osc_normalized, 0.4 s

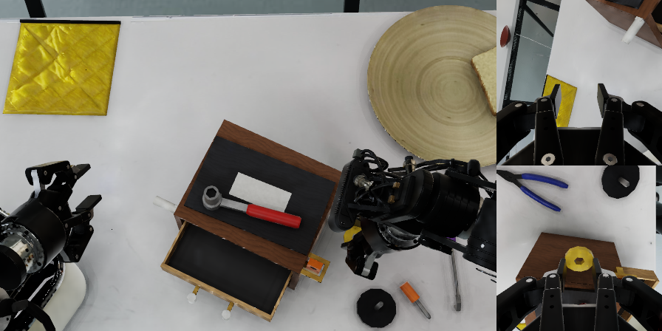R 354 -151 146, 13 23 -96, -94 33 -4, 34. L 422 215 202, 69 -34 -64, -72 -20 -66, 45. Camera 101 5 1175, 33 -1 -94, -3 -100 0

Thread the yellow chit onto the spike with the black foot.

[-0.248, -0.118, -0.186, -0.012, 0.029, 0.447, 1.00, 0.000, 0.000, 0.000, 0.000, 0.000, 0.000, -0.04]
